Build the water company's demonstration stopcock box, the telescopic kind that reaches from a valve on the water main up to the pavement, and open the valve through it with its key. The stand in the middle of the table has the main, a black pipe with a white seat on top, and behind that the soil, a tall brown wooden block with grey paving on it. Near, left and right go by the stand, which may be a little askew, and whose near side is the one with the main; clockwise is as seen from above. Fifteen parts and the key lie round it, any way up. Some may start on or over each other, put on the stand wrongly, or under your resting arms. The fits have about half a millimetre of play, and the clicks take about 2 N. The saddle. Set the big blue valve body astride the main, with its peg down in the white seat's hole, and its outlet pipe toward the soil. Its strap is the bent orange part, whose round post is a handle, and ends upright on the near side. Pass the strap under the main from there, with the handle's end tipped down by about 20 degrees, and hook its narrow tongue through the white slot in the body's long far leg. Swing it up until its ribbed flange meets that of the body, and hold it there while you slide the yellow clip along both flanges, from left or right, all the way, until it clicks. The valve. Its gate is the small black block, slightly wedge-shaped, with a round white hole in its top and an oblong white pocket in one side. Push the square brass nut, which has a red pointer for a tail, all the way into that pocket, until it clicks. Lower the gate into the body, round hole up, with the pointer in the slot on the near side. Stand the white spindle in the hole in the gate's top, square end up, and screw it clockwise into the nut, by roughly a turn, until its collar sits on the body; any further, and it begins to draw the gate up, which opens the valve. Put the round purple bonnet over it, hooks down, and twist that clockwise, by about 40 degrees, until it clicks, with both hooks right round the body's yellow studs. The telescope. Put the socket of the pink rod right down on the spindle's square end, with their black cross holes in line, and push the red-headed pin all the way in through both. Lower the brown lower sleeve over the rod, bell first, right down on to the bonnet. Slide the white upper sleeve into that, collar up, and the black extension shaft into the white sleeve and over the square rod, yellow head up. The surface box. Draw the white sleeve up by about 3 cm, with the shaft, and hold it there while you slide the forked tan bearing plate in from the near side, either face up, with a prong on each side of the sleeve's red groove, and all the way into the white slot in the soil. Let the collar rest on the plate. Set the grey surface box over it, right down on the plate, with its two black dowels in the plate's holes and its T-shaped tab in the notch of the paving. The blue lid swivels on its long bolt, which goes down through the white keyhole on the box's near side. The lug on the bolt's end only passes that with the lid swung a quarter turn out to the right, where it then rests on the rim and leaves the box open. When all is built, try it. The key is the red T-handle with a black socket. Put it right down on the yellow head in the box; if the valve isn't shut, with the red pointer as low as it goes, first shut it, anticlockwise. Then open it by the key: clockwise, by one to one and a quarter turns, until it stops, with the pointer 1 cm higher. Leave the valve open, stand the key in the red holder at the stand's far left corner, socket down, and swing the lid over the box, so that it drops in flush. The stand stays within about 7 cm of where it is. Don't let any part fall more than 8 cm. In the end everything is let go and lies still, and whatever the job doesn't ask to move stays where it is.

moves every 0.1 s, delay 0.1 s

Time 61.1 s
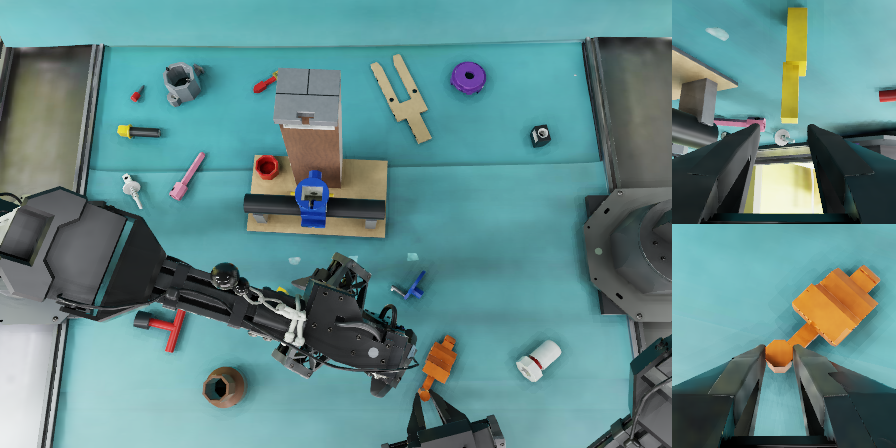C575 R527690239486565575597493525013 L480675272451579536447505416025

L498489502489499459500
L497492501488498459500
L496494503487495460500
L497495503485494461500
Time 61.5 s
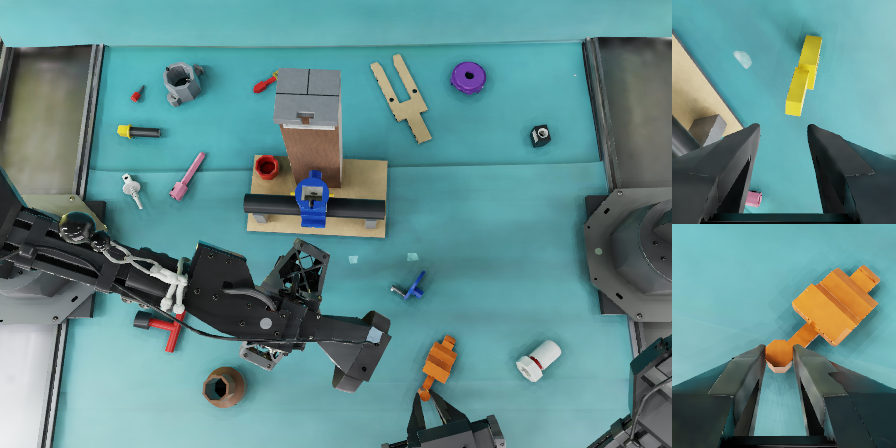C575 R527690239486565575597493525013 L479671272495597523455519413025

L498496504483494463500
L498497505482493463500
L498498504481492465500
L497499503481492467500
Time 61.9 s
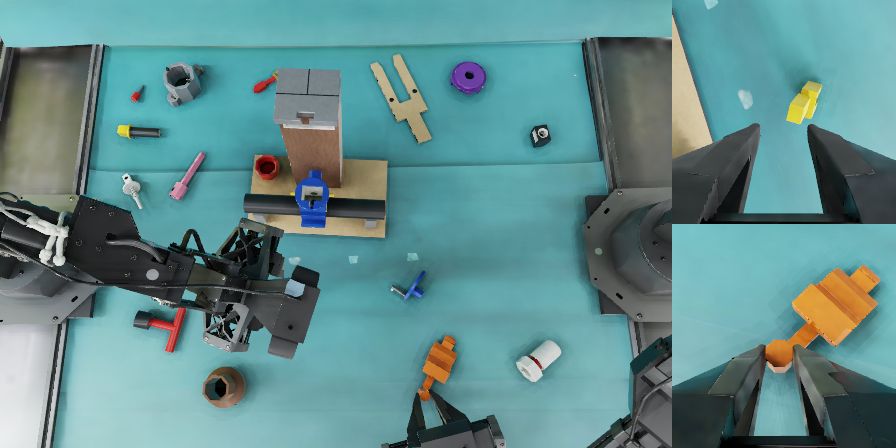C575 R527690239486565575597493525013 L477669273539592505472517406025

L496501504480491469500
L496502504479492471500
L496504505480493474500
L495504507481494475500
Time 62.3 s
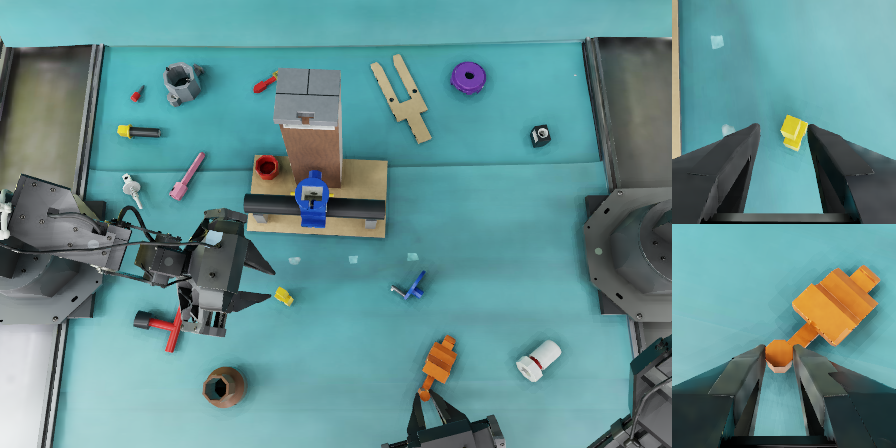C575 R527690239486565575597493525013 L475668274571570490486500401025

L493506506489503480500
L491508505498512484500
L492511503504518490500
L491516502507521495500
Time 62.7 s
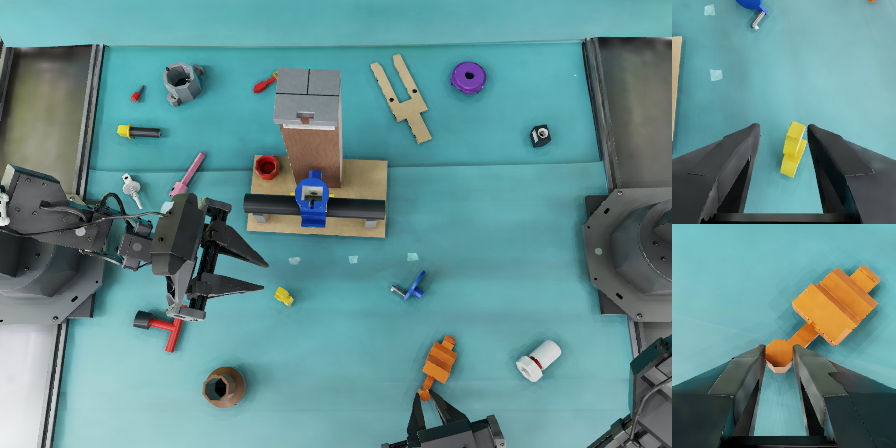C575 R527690239486565575597493525013 L473667277585548480481492402025

L490519502507523500500
L488521501505524502500
L495521498503519503500
L504519494501513503500
